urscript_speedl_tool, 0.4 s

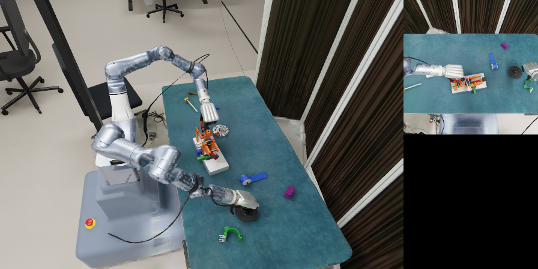R 160 1031 464, -25 96 11, 93 20 31, 59, tips -25 89 118, -39 137 135, -34 77 77, -48 82 64, -65 80 58. L -4 968 911, -37 92 -14, 36 0 -93, 13, tips -6 102 109, 12 112 144, 13 82 71, 32 78 72, 49 80 66. Camera 1142, -1 75 67, 100 1 0

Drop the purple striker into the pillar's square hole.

speedl(in_tool([0.000, 0.000, 0.000, 0.00, 0.00, 0.00]), a=5) # right
rq_move(102) # right
set_thumb([0.000, 0.000, 0.000]) # right
set_index([0.000, 0.000, 0.000]) # right
set_middle([0.000, 0.000, 0.000]) # right
set_ring([0.000, 0.000, 0.000]) # right
set_little([0.000, 0.000, 0.000]) # right
speedl(in_tool([0.010, 0.000, 0.024, 0.00, 0.00, 0.00]), a=5) # left
rq_move(255) # left
set_thumb([0.000, 0.000, 0.000]) # left
set_index([0.000, 0.000, 0.000]) # left
set_middle([0.000, 0.000, 0.000]) # left
set_ring([0.000, 0.000, 0.000]) # left
set_little([0.000, 0.000, 0.000]) # left
